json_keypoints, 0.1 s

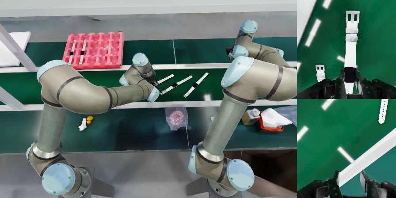R 719 -580 123, 17 -17 -97, 70 72 0, 45. L 602 -52 39, 18 -29 -94, 85 53 0, 23. Camera -99 -4 1026, 51 0 -86, -2 -100 -1
{"right": {"points": [698.2, -559.1, 239.2, 696.2, -603.1, 122.9, 741.6, -556.4, 122.7]}, "left": {"points": [581.0, -17.8, 151.8, 620.3, -40.9, 38.8, 584.2, -63.3, 38.8]}}

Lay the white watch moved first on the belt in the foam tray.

{"right": {"points": [698.4, -559.1, 239.4, 696.5, -603.0, 123.1, 741.5, -556.6, 122.8]}, "left": {"points": [581.9, -17.9, 169.2, 612.1, -47.3, 56.4, 595.1, -57.9, 56.4]}}
